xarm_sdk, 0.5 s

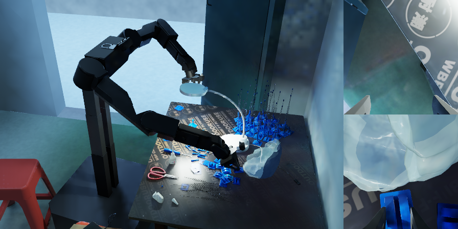R 730 -158 32, 65 14 -75, 21 -98 1, 24. L 338 385 73, 25 -11 -96, -42 -91 0, 60. Camera 880 -1461 1204, -29 77 -56, 94 35 0
right.set_servo_cartesian([730.1, -158.2, 32.3, 179.6, -41.8, 12.6])
right.set_gripper_position(200)
left.set_servo_cartesian([338.1, 385.4, 72.6, -179.8, -15.8, -25.0])
left.set_gripper_position(506)

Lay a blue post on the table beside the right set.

right.set_servo_cartesian([729.4, -157.3, 45.7, 179.9, -42.4, 12.4])
right.set_gripper_position(135)
left.set_servo_cartesian([337.8, 385.1, 72.6, -179.8, -15.8, -25.0])
left.set_gripper_position(511)
